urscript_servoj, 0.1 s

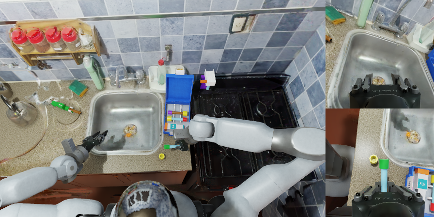R joints 58 42 -101 128 63 -41 -31, 317 -94 83, 4 30 -95, 100 7 7, 16. L joints 71 33 11 -137 -128 -18 -2, 404 280 92, 73 -29 -62, -3 -92 39, 48. Camera 21 -42 1143, 43 1 -90, -3 -100 -2
servoj([1.0177, 0.7252, -1.7639, 2.2315, 1.1019, -0.7188, -0.5474]) # right
rq_move(216) # right
servoj([1.2342, 0.5766, 0.1875, -2.3864, -2.2275, -0.3208, -0.0375]) # left
rq_move(135) # left

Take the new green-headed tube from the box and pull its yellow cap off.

servoj([1.0841, 0.8660, -1.8137, 2.1808, 1.1271, -0.7249, -0.5871]) # right
rq_move(255) # right
servoj([1.2195, 0.5779, 0.1245, -2.3351, -2.3487, -0.2261, -0.0765]) # left
rq_move(136) # left
